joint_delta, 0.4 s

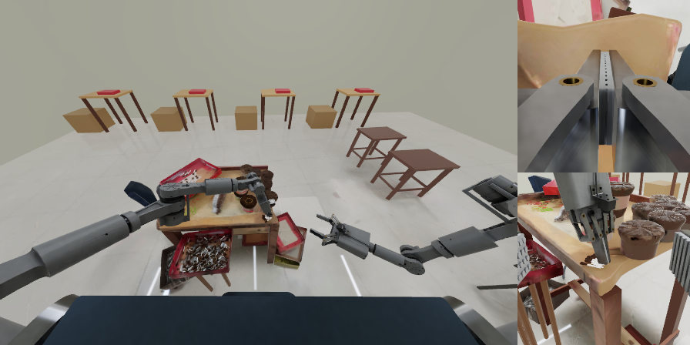R joints -65 46 -8 -92 69 -59 -20, 396 -243 159, 56 81 -14, 82 -57 0, 78. L joints 15 107 -17 -40 -74 58 8, 522 -62 22, 7 -29 -96, -96 -27 1, 0. Torso joints 129. Base. Camera 57 2 745, 75 0 -66, 0 -100 0

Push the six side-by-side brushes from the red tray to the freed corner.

R500500500500500500500502 L500499500497501500498516
